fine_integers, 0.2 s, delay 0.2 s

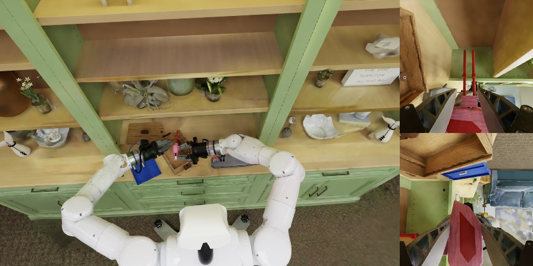R 498 100 191, 7 96 -27, -100 7 -3, 44. L 538 139 207, 43 -89 -13, 2 -14 99, 29. Camera -85 4 1265, 54 -2 -84, -7 -100 -2
49754,10015,19133,-13634,14278,10012,4384,53845,13903,20683,16857,3403,3666,2916

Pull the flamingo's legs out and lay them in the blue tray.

49745,10015,19130,-13622,14268,10011,0,54975,11453,20571,16970,3358,3657,2892
